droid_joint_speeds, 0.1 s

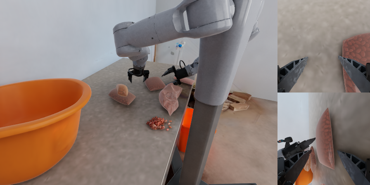R joints -84 -20 28 -105 139 -4 16, 357 -164 41, 68 58 -44, -34 -28 -90, 68. L joints 20 -72 12 -74 -104 37 30, 494 -33 25, 35 -24 -91, -58 -81 -1, 83. Camera -205 701 486, 60 -64 -47, -73 -68 0

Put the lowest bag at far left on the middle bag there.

[0.12, -0.18, 0.01, 0.07, -0.03, 0.01, -0.17, 0.18, 0.02, -0.01, 0.01, 0.02, 0.01, -0.01, 0.00, 0.00]
